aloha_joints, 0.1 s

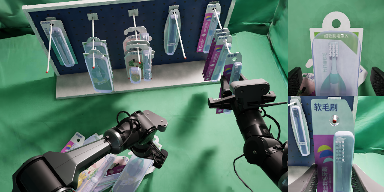R joints 17 77 -42 32 -21 -31, 402 -214 257, 96 11 -24, 12 -99 1, 40. L joints -49 115 -81 7 59 -19, 273 23 52, 8 -3 -100, -51 -86 -1, 89. Camera -8 4 908, 49 2 -87, 0 -100 -2
[-0.851, 2.015, -1.408, 0.118, 1.023, -0.331, 0.89, 0.305, 1.348, -0.730, 0.550, -0.358, -0.534, 0.40]

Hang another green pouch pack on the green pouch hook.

[-0.851, 2.021, -1.382, 0.119, 0.985, -0.337, 0.89, 0.305, 1.348, -0.730, 0.550, -0.358, -0.534, 0.29]
